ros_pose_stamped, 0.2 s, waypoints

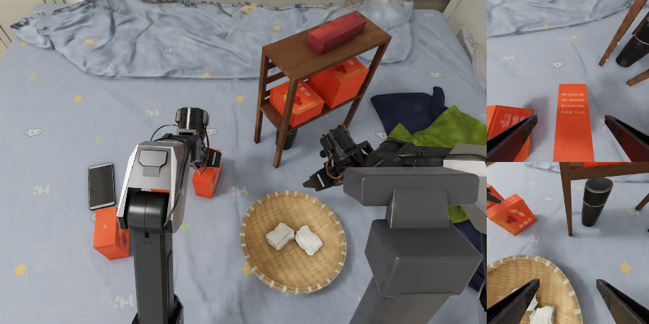R 395 -36 156, 33 27 -90, 48 -87 -8, 67. L 479 268 138, 46 -12 -88, -25 -97 0, 81. Camera 0 194 876, 53 -4 -85, -4 -100 2
right_pose: {position: {x: 0.3951, y: -0.0357, z: 0.1557}, orientation: {x: -0.947, y: -0.235, z: -0.199, w: 0.091}}
right_gripper: {position: 0.0668}
left_pose: {position: {x: 0.4791, y: 0.2677, z: 0.1378}, orientation: {x: 0.963, y: -0.122, z: 0.240, w: 0.029}}
left_gripper: {position: 0.0806}

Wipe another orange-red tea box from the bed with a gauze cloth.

right_pose: {position: {x: 0.3639, y: -0.0241, z: 0.1443}, orientation: {x: -0.953, y: -0.250, z: -0.156, w: 0.070}}
right_gripper: {position: 0.0656}
left_pose: {position: {x: 0.4789, y: 0.2680, z: 0.1376}, orientation: {x: 0.963, y: -0.122, z: 0.240, w: 0.029}}
left_gripper: {position: 0.0810}
